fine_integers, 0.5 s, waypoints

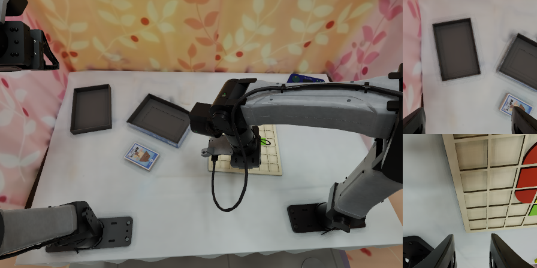R 150 -110 79, -3 -39 -92, 98 -18 4, 28. L 280 346 301, 47 -3 -88, -2 -100 2, 70. Camera -52 59 595, 48 -7 -87, -7 -100 4
14972,-11047,7922,21824,17977,-4034,2794,28007,34589,30089,30233,-160,7470,7004

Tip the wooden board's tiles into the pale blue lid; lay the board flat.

14249,-10702,6343,21239,18420,-4618,2669,28199,34663,30443,30190,-189,7864,7092
